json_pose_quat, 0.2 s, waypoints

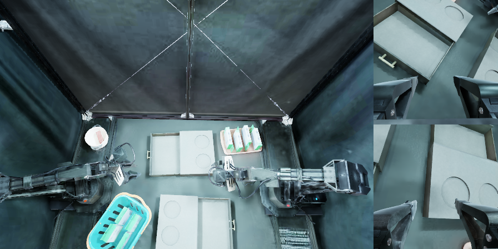R 82 -130 119, 23 61 -76, 93 10 36, 55. L 75 230 157, 23 -72 -65, -79 -53 31, 49. Camera -176 11 1138, 45 -1 -90, 2 -100 1
{"right": {"position": [0.082, -0.130, 0.119], "rotation": [0.109, -0.585, -0.733, -0.330], "gripper": 0.055}, "left": {"position": [0.075, 0.230, 0.157], "rotation": [0.311, 0.829, -0.372, 0.278], "gripper": 0.049}}

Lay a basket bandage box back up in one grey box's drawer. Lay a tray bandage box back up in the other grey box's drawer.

{"right": {"position": [0.140, -0.155, 0.126], "rotation": [-0.007, -0.519, -0.798, -0.307], "gripper": 0.037}, "left": {"position": [0.022, 0.245, 0.177], "rotation": [0.369, 0.831, -0.358, 0.211], "gripper": 0.031}}
